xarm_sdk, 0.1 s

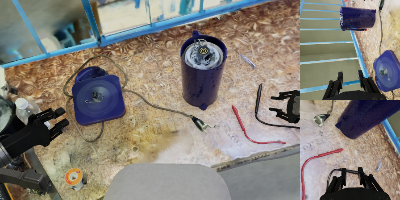R 471 -257 112, 47 72 -51, 81 -11 58, 25. L 322 289 257, 73 -65 -19, -21 5 -98, 33. Camera -4 -9 845, 54 13 -83, 9 -99 -9
right.set_servo_cartesian([470.5, -257.0, 112.2, 131.4, -39.1, 118.1])
right.set_gripper_position(288)
left.set_servo_cartesian([322.3, 288.7, 256.6, -101.2, -6.1, -130.5])
left.set_gripper_position(388)

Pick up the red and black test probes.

right.set_servo_cartesian([472.5, -252.7, 113.0, 132.2, -36.2, 121.3])
right.set_gripper_position(286)
left.set_servo_cartesian([325.6, 275.2, 257.0, -98.4, -1.1, -133.3])
left.set_gripper_position(382)
